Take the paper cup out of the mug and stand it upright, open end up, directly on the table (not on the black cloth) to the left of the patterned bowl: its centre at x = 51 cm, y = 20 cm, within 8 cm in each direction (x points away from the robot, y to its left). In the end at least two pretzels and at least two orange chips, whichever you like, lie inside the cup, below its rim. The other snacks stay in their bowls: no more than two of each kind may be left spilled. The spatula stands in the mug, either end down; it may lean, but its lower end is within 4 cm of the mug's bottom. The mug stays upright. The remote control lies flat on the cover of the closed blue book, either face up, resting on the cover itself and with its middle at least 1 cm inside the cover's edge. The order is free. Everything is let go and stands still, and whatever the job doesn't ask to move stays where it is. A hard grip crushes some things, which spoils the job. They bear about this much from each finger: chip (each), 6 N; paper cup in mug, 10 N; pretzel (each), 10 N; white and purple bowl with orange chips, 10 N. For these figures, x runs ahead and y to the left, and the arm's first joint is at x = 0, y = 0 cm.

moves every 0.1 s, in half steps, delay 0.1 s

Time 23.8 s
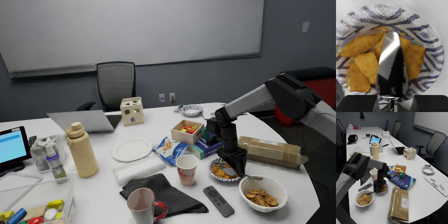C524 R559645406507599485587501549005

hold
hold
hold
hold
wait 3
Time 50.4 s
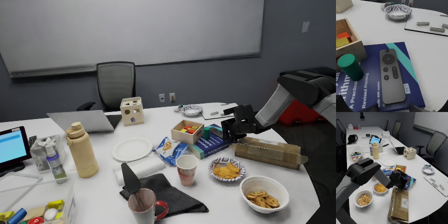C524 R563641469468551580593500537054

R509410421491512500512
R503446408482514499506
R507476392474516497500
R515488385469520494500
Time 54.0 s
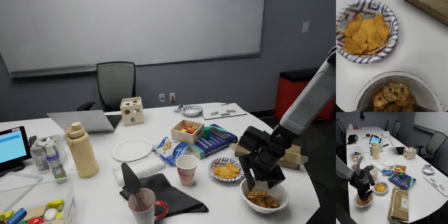C524 R566641385495589545600502509067

R514504499
R515504497
R517504498
R514502499
R514502499
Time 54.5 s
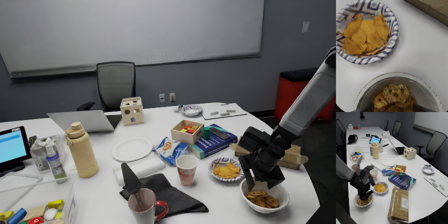C524 R566642385495589545600502509067

R512500500
R508498502
R503496504
R498496504
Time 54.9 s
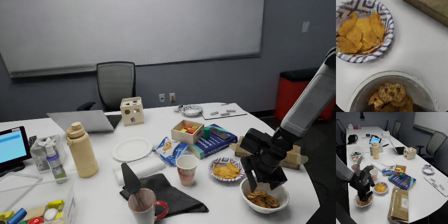C524 R568643384497589545600499508067

R496496503
R496496503
R497496501
R497496501
R497496501
R497496501
R497496501
R497496501
R497496501
R497496501
R497496501
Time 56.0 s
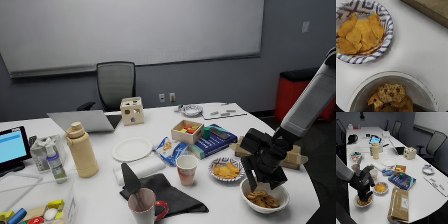C524 R568643385497589546600499507067

hold
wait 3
R499506502501502503500
R499510506
R497514510
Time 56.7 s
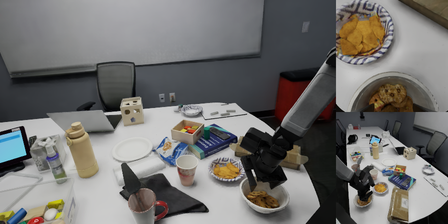C524 R568642385496588547600501507067

R498518512501504503500
R499524513
R500528512499502502500
R503530506500502500500
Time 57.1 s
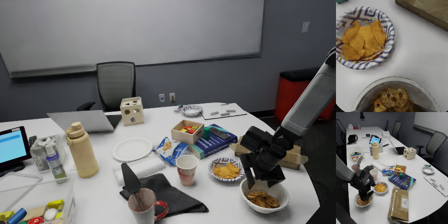C524 R567642387495587548600503505067

R503532504
R504536502
R507536499497502496500
R510538499496502495500
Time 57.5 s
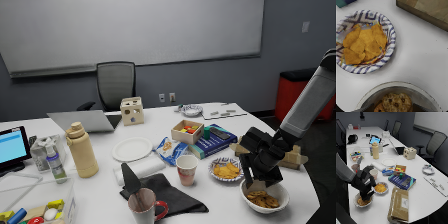C524 R566644389493586550600505505067

R510538499
R511538497496500495500
R510538494496500495500
R510536494496500495500
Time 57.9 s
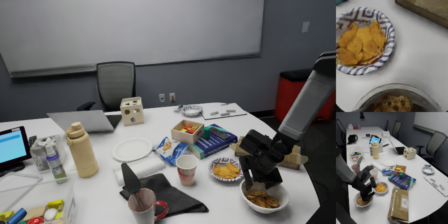C524 R566646389494586550600505504067

R511536492496500495500
R512534491494500494500
R512534491494500494500
R512532491494500494500
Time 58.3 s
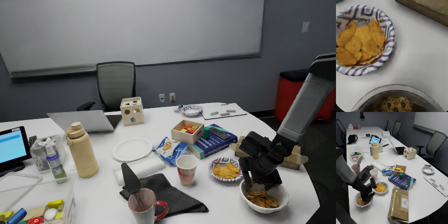C524 R566648389494586550600505504067

R511532492494500494500
R511530492496500495500
R509526491496500495500
R508524493496500495500
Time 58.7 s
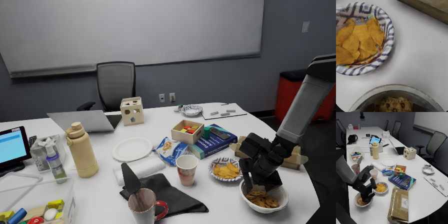C524 R566649389494587549600505504067

R509524491496500495500
R511524492496500495500
R508520493496500495500
R505512496
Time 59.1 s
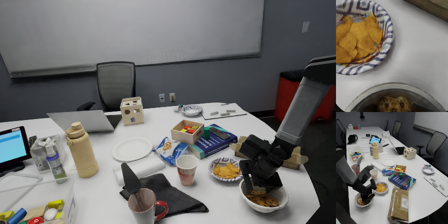C524 R567651389495587549600504504067

R505508496
R505506496
R500500500500500500500
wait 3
R500500500500500500489
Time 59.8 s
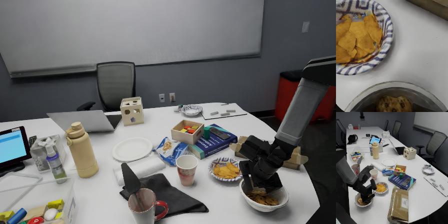C524 R567651389495587549600504504067

R500500500500500500489
hold
R499496502
R497496501
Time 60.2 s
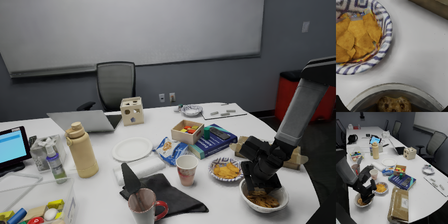C524 R567652389495587548600503504058

R499496502
hold
hold
hold
R497496501
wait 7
R499490497
R498484495
R501470487
R503460479
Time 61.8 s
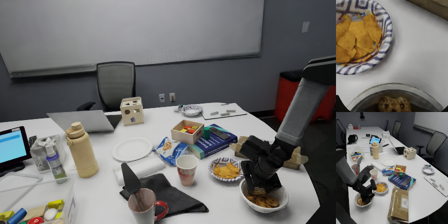C524 R567651389495587549600504503058

R507442467
R507430454
R511422447497500494500
R519422444496500491500
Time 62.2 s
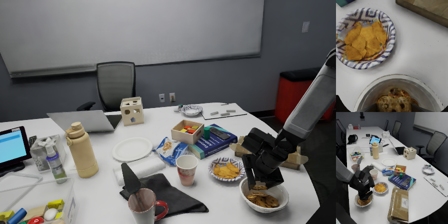C524 R565639385491586550600508504058

R526454457495502488500
R530484471493502487500
R528506481494502485500
R521508486497502489500
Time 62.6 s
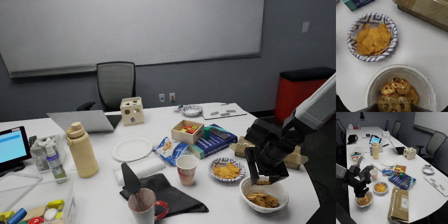C524 R566632381491586550600508504058

R516506491498502492500
R513504493499500493500
R510504494499500493500
R505504496
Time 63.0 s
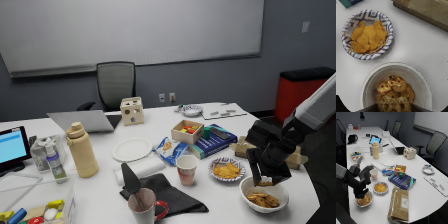C524 R568632380494587549600505503058

R502502496
hold
hold
hold
